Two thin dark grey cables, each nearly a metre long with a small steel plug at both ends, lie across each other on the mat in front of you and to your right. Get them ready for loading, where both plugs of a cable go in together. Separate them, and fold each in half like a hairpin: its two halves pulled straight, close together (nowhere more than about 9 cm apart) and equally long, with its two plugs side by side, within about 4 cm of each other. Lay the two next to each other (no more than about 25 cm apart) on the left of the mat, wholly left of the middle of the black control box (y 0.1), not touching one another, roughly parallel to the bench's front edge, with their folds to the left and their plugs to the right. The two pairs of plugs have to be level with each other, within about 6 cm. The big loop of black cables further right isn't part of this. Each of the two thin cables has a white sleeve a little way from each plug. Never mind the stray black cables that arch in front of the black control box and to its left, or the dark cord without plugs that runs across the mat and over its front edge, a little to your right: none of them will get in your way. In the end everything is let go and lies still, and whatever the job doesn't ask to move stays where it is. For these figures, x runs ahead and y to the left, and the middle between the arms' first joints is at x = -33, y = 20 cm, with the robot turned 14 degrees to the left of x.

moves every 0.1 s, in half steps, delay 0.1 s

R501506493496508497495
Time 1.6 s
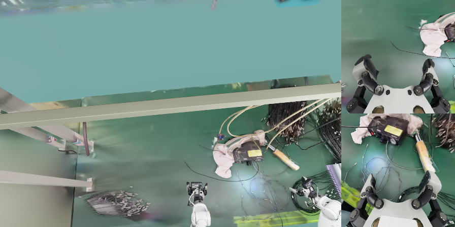C568 R718862270456557569584501554121e720842156 L543852270500556583600499501120e527838144

R501514484493514495495
R499522471488522495487
R500526464486530494489e473498455
R500528460483532493484e473496455
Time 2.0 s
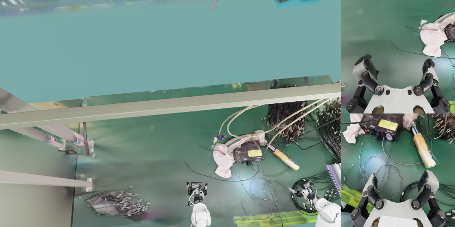C568 R720865266470564571592501538108e715843151 L543852270500556583600499501120e527838144

R496528460483530493489
R496530462482530495485
R495528462483530497489
R496528462483530497484e487492473
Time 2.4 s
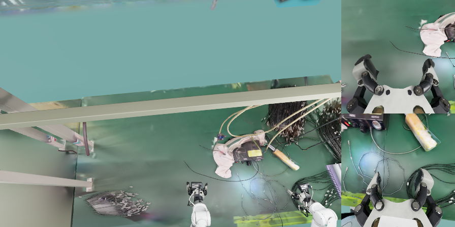C568 R720871258490574567599500515090e710843145 L543852270500556583600499501120e527838144

R494528461482530500489e496488475
R496530460481528498484
R495528462482528500489
R495528462481530503485
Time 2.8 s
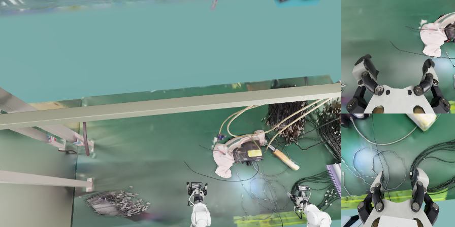C568 R721877250505582557600499492071e707842142 L543852270500556583600499501120e527838144

R496528464482530504489e508494494
R495526467484530504484e519490493
R498528461481530503489
R496528462483530506485
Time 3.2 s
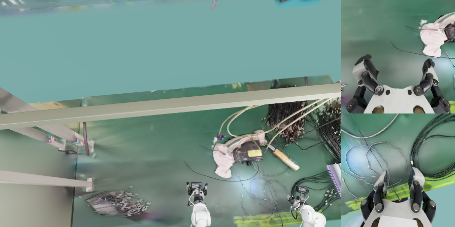C568 R721883243515589543595499469052e707841141 L543852270500556583600499501120e527838144

R496528466486530507490e513494500
R497534463486532507486e523490497
R499540458483530506490
R498544461486528507488
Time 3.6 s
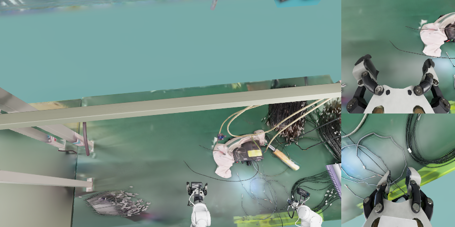C568 R721889235519593530585499447036e708841141 L543852270500556583600499501120e527838144

R497540468490524507492e500496491
R497534472492520506495e504492491
R503528479496514502500
R502524486498510501500
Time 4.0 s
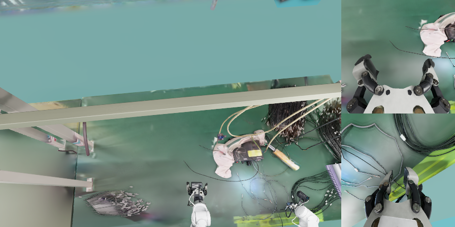C568 R721895230520595523576500435028e707841140 L543852270500556583600499501120e527838144

R498522487498508501500
R499518489499506498500
R500514491498506501500
R500514491
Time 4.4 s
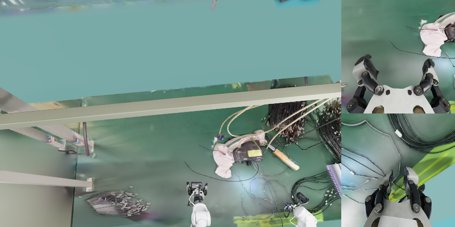C568 R720899228520596521573499432028e705841138 L543852270500556583600499501120e527838144

R501512493500506500500
R501512493
R499512494498504501500
R500508496
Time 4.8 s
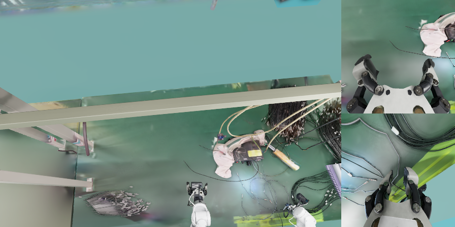C568 R721901227521596520571500429028e703841138 L543852270500556583600499501120e527838144

hold
hold
hold
R497506499
R498510501500502500500
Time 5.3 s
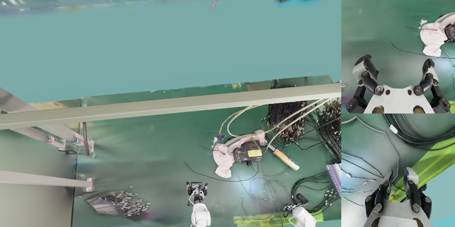C568 R721901227521596520571499429028e703841138 L543852270500556583600499501120e527838144

R499512503
R502512504502502499500
R501512502502504499500
R499512503
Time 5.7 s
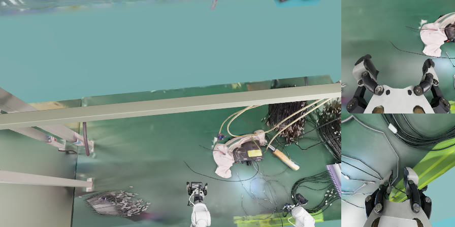C568 R721904227521596520569500428028e702842138 L543852270500556583600499501120e527838144

R499512503
R500512504499502498500e477510507
R499512503e473512509
R496512502501504502500
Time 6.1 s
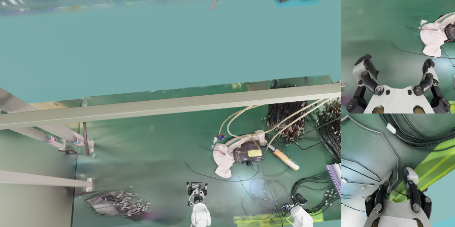C568 R721906228522596519568499427028e699843139 L543852270500556583600499501120e527838144

R501512502
R502512504
R500500500
R500500500
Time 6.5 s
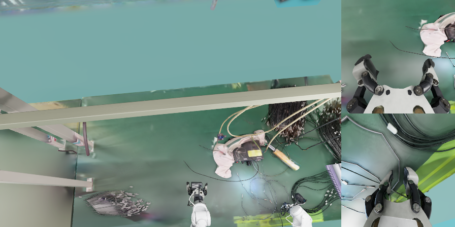C568 R721907229522595520567499426028e697844140 L543852270500556583600499501120e527838144

hold
hold
R500502500500500500493
R500502500500500500493
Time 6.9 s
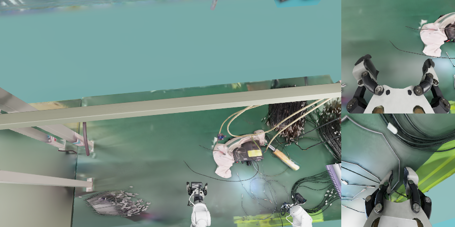C568 R721907229522596519567499426026e697844140 L543852270500556583600499501120e527838144

R500502500500500500475
R500502500500500500478
R500502500500500500489
hold
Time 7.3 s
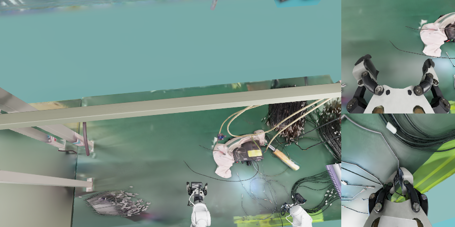C568 R721907228522596519567499426002e698844140 L543852270500556583600499501120e527838144

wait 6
R500490500
R500478500
R500464500
R502456499
